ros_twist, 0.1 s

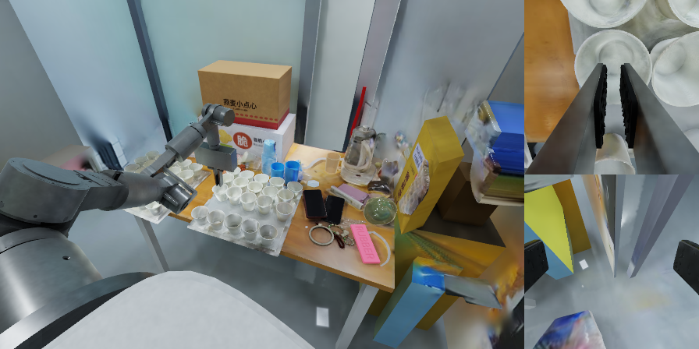R 617 -426 -32, 74 1 -68, 0 -100 -1, 94. L 556 699 93, -1 0 -100, 29 -96 0, 9. Base. Head 40 37. Camera 44 38 758, 61 51 -61, 63 -77 -1

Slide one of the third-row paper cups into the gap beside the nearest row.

right_twist: {linear: {x: 0.000, y: 0.000, z: 0.000}, angular: {x: 0.00, y: 0.00, z: 0.00}}
right_gripper: {position: 0.094}
left_twist: {linear: {x: 0.004, y: -0.015, z: -0.130}, angular: {x: -0.01, y: 0.02, z: 0.00}}
left_gripper: {position: 0.007}
cmd_vel: {linear: {x: 0.000, y: 0.000}, angular: {z: 0.00}}
head: {pan: 0.00, tilt: 0.00}
